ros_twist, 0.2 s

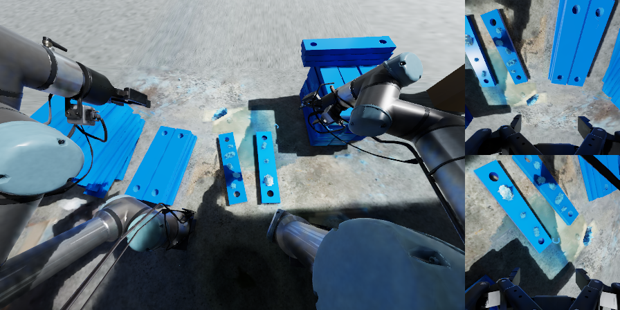R 522 -258 424, 30 32 -90, 47 78 43, 87. L 373 357 609, 48 -1 -88, 2 100 0, 88. Camera 73 -3 940, 41 9 -91, 11 -99 -5

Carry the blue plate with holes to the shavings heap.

right_twist: {linear: {x: 0.016, y: 0.198, z: -0.247}, angular: {x: 0.31, y: 0.52, z: -0.42}}
right_gripper: {position: 0.087}
left_twist: {linear: {x: 0.000, y: 0.000, z: 0.000}, angular: {x: 0.00, y: 0.00, z: 0.00}}
left_gripper: {position: 0.088}
